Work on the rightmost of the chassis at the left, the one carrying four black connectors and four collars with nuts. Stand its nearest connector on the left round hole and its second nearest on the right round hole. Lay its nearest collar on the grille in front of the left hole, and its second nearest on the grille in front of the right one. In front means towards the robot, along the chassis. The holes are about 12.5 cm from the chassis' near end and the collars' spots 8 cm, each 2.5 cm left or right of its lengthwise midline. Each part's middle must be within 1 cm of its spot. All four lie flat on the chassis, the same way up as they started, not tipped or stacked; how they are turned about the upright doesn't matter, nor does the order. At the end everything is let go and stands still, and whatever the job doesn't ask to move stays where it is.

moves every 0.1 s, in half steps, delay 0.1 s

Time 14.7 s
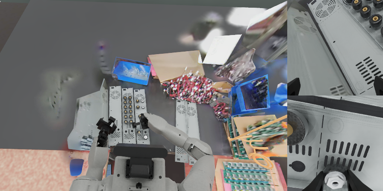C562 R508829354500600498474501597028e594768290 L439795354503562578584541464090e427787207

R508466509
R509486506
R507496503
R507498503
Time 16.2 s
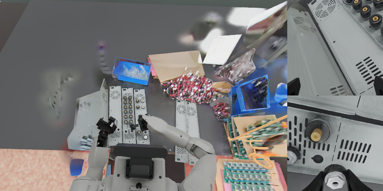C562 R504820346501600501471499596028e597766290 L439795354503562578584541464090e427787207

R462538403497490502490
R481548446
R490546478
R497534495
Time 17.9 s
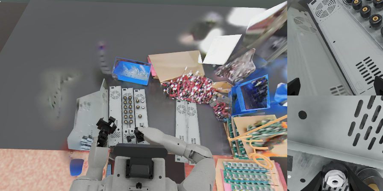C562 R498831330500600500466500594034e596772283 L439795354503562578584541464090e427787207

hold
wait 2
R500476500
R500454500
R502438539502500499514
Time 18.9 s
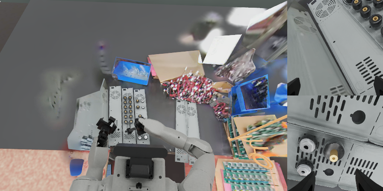C562 R499819346500600500466500594050e593766293 L439795354503562578584541464090e427787207

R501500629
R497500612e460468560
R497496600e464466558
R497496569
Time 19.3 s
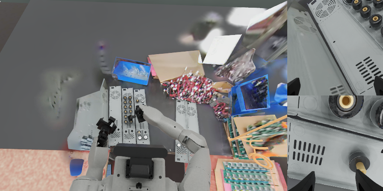C562 R500821369500600499466501594050e585763302 L439795354503562578584541464090e427787207

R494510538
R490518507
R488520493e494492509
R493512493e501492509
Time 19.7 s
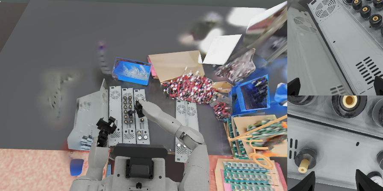C562 R498822376500600500466499594050e581761307 L439795354503562578584541464090e427787207

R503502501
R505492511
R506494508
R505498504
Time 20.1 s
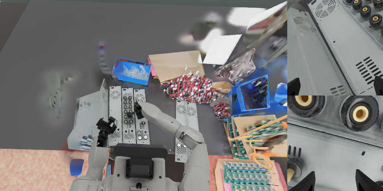C562 R497823375500600499465501594050e581760307 L439795354503562578584541464090e427787207

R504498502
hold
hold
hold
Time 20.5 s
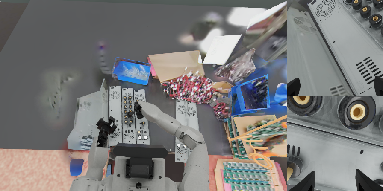C562 R498823375500600500465500594050e582760307 L439795354503562578584541464090e427787207

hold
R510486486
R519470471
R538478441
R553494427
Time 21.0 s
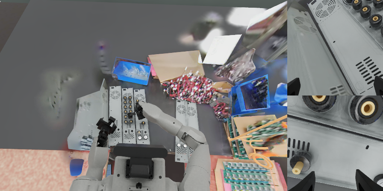C562 R500819372500600500466500594050e586759306 L439795354503562578584541464090e427787207

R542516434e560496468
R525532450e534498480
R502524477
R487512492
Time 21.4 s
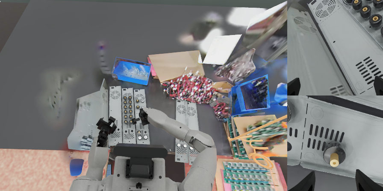C562 R508822361502600500466501594050e596758301 L439795354503562578584541464090e427787207

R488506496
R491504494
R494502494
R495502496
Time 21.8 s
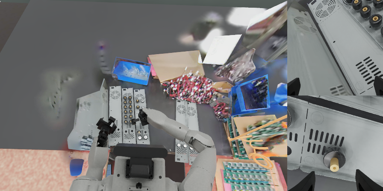C562 R506823361501600500466500594050e596759301 L439795354503562578584541464090e427787207

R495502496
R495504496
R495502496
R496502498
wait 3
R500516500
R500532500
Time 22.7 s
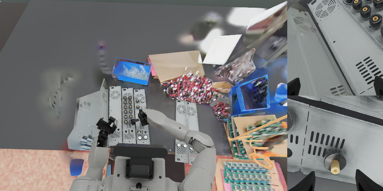C562 R506823361500600500466500594050e595760300 L439795354503562578584541464090e427787207

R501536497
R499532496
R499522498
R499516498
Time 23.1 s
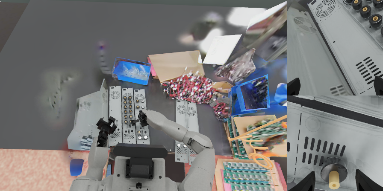C562 R506829361500600500466500594050e594761299 L439795354503562578584541464090e427787207

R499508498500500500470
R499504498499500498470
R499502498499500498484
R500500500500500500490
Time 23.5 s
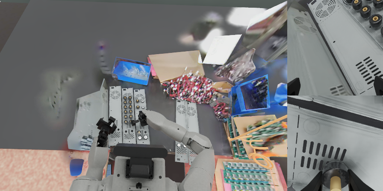C562 R506830361500600500466500594031e593762299 L439795354503562578584541464090e427787207

R500500500500500500490
R500500500500500500490
R500484500
R500468500
R502458499
R503452508
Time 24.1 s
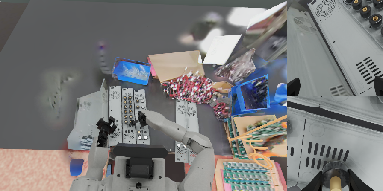C562 R505828359500600499466501594031e593762299 L439795354503562578584541464090e427787207

R507468510
R507484507
R505494504
R504496502
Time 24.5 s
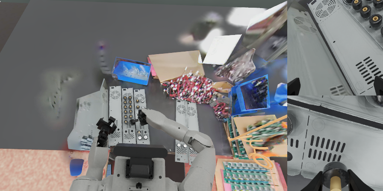C562 R505824360500600500466501594031e594760301 L439795354503562578584541464090e427787207

R504496502
R504496502
R504496502
R502496503
R501496502
hold
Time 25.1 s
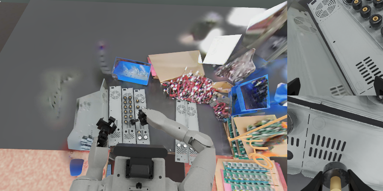C562 R505823360501600499466501594031e595759300 L439795354503562578584541464090e427787207

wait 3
R506492484
R510484467
R518488436
R525500411
R523530418
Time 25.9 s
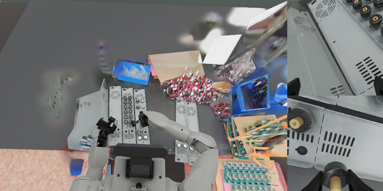C562 R507819354500600501467499594031e599759298 L439795354503562578584541464090e427787207

R517558439
R508556473
R500542486
R499530496
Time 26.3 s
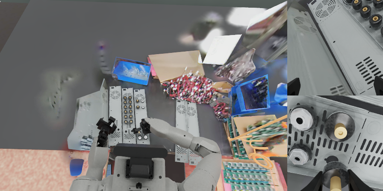C562 R510827343501600499467501594031e604761291 L439795354503562578584541464090e427787207

R496522498
R492512496
R494508494
R494506494e494510492
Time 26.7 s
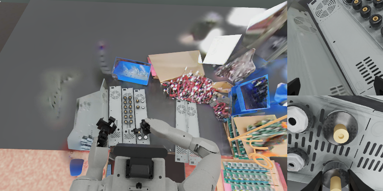C562 R511830344501600500467501594031e603762290 L439795354503562578584541464090e427787207

R497506495e494510492
R494506492
R494506492
R496502498
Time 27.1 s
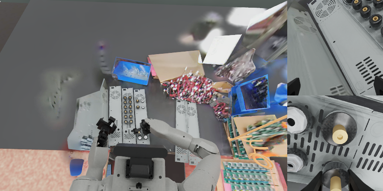C562 R510830344501600500467500594031e603763290 L439795354503562578584541464090e427787207

hold
hold
hold
hold
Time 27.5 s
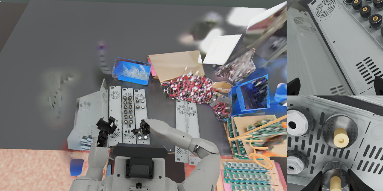C562 R510830344500600500467500594031e603763290 L439795354503562578584541464090e427787207

hold
hold
R500500500500498500514
R500500500500498500514
R500500500500500500510
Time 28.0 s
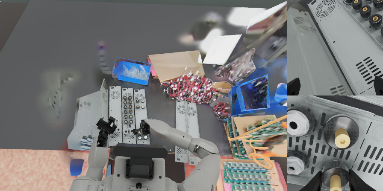C562 R510830343500600500466500594037e603763289 L439795354503562578584541464090e427787207

hold
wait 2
R500474500
R500450500
R501416504503500501538
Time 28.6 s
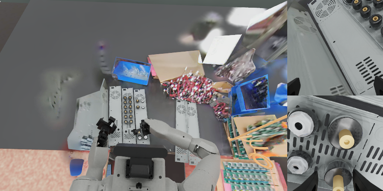C562 R510828342501600498466502594042e603763290 L439795354503562578584541464090e427787207

R503392512504500499538
R507410514504500499524
R504436517506502501505
R504472507
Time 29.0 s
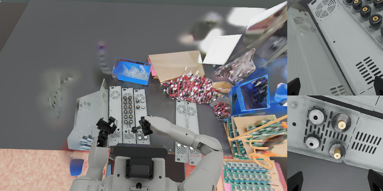C562 R509811343500600499465501594080e606757295 L439795354503562578584541464090e427787207

R506494498
R503502498
hold
hold
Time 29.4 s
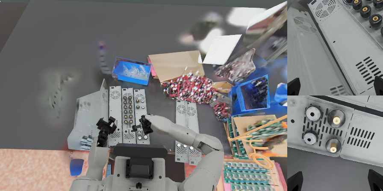C562 R509809344500600500466500594080e606756296 L439795354503562578584541464090e427787207

hold
hold
hold
hold
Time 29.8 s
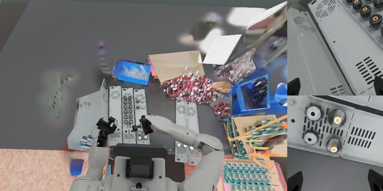C562 R510809344500600500466500594080e607756296 L439795354503562578584541464090e427787207

hold
hold
hold
hold
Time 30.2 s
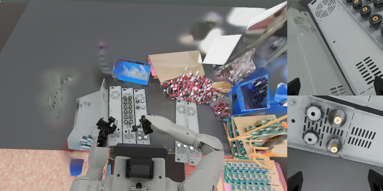C562 R510809344500600500466500594080e607756296 L439795354503562578584541464090e427787207

hold
hold
hold
hold
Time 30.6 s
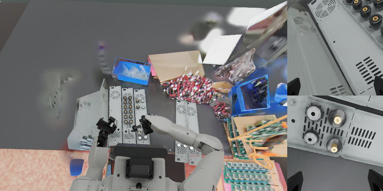C562 R510809344500600500466500594080e607756296 L439795354503562578584541464090e427787207

done
